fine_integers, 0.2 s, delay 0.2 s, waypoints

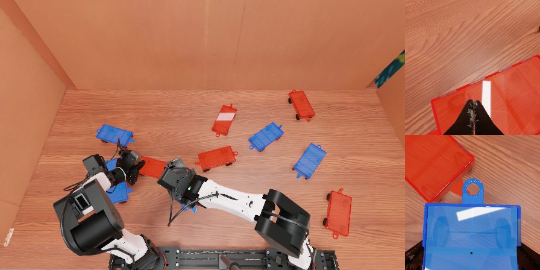R 260 156 70, 42 25 -87, 49 -87 -2, 71. L 338 318 65, 64 -54 -54, -65 -76 0, 0. Camera 17 54 890, 48 2 -88, 1 -100 -2
26019,15640,6950,-28158,-7293,-7287,7090,33777,31839,6486,23486,-8650,12792,0

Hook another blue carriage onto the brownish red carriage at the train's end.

25882,15836,6706,-28135,-7282,-7193,5868,33751,31819,6446,23459,-8589,12683,0
